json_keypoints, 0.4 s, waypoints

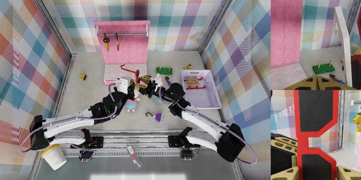R 234 -21 344, 43 89 14, 90 -43 -2, 33. L 243 19 339, 90 -43 -4, -42 -90 14, 0. Camera -161 1 954, 50 0 -87, -1 -100 -1
{"right": {"points": [182.6, -128.0, 326.8, 209.9, -9.4, 344.3, 257.9, -32.2, 343.1]}, "left": {"points": [134.6, 70.6, 343.9, 238.5, 9.8, 340.2, 246.9, 27.7, 337.4]}}

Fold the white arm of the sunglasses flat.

{"right": {"points": [183.5, -126.6, 320.9, 225.0, -14.5, 335.4, 243.1, -23.0, 334.8]}, "left": {"points": [132.5, 64.6, 360.3, 236.9, 4.6, 357.7, 245.2, 22.5, 354.5]}}
